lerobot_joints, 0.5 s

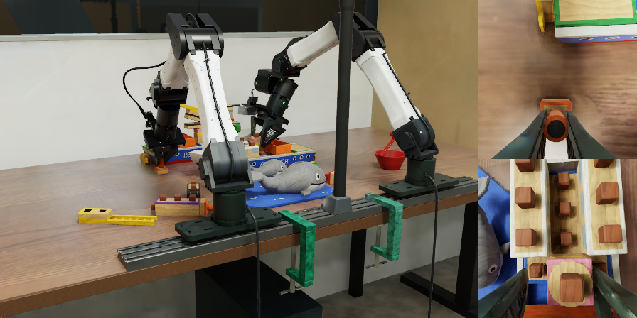R joints 14 126 99 -56 -30 -72, 416 -58 82, -1 50 -87, 100 -2 -2, 54. L joints -7 125 84 -20 -1 -3, 512 204 39, 49 -3 -87, -4 -100 0, 17. Camera -784 651 379, 86 -46 -24, -47 -88 0
{"right_j1.pos": 13.7, "right_j2.pos": 126.5, "right_j3.pos": 99.5, "right_j4.pos": -55.6, "right_j5.pos": -29.6, "right_j6.pos": -72.3, "right_grip.pos": 56, "left_j1.pos": -6.9, "left_j2.pos": 124.6, "left_j3.pos": 84.4, "left_j4.pos": -20.3, "left_j5.pos": -1.2, "left_j6.pos": -3.3, "left_grip.pos": 18}

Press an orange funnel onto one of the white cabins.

{"right_j1.pos": 12.4, "right_j2.pos": 125.4, "right_j3.pos": 103.3, "right_j4.pos": -60.4, "right_j5.pos": -29.2, "right_j6.pos": -73.9, "right_grip.pos": 56, "left_j1.pos": -10.5, "left_j2.pos": 120.0, "left_j3.pos": 93.4, "left_j4.pos": -33.6, "left_j5.pos": -3.0, "left_j6.pos": -6.7, "left_grip.pos": 3}
